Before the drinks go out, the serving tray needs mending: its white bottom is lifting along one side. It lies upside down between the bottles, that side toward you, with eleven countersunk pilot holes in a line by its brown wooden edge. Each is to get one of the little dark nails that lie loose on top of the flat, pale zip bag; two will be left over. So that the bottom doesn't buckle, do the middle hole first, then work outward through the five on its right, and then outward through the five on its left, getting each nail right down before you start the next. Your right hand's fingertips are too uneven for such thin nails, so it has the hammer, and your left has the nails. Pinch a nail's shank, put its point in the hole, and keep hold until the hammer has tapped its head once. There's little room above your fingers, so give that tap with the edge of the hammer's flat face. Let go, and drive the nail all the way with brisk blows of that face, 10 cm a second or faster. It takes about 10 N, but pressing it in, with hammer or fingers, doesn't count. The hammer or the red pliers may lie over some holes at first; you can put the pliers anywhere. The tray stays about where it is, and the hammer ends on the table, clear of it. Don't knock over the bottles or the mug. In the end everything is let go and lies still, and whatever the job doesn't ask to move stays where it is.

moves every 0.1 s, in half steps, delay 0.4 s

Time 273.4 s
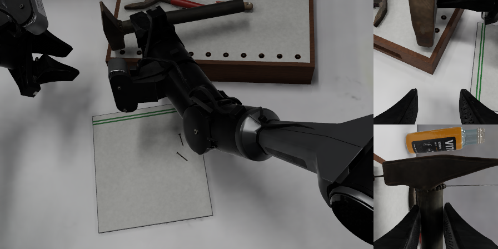C563 R474650366451520585507404527021 L444654353561576522535499406039

R487598489506500449490 L448430478516474499500
R493544492501498480490 L467442488514482497500
R502480498495498512490 L484454503512490497500
R512456501486496533490 L495462514512494497500
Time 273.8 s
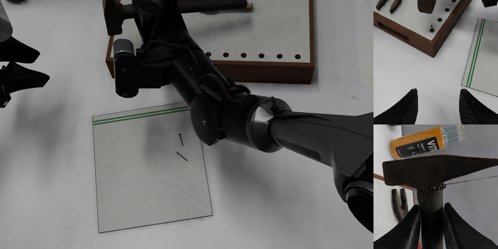C563 R475648367450519585509404526021 L435648347557576531545502411039

R516432501485496543490 L501462516510496497500
R510474501493498515490 L501462516510496497500
R500526500503500482490 L501464516510496497500
R492576495507500457490 L501468514510496495500
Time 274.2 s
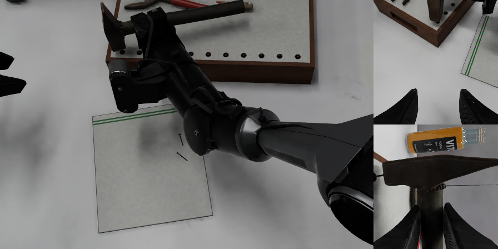C563 R474650366450520585508404527021 L431645343554576535550504414039

R487598489508498449490 L501476514508496495500
R493544492501498480490 L499484510504498498500
R502478498495498512490 L498492506
R512454501486498533490
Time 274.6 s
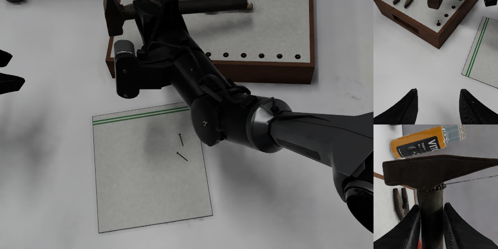C563 R475648367451519585509404526021 L431642344554575537551506414039

R514432499485496543490
R508474501493498515490
R500528500501498482490
R492576495507498457490
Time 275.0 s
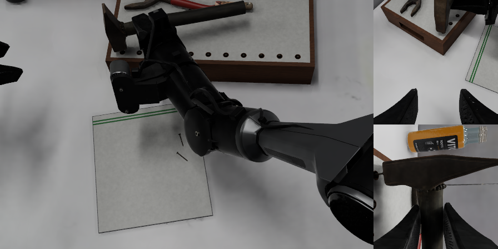C563 R474651366451520585508404527021 L431640345555574539552507415039

R487598489506498447490
R493546490501498480490
R502482498495498512490
R510454499486496533490
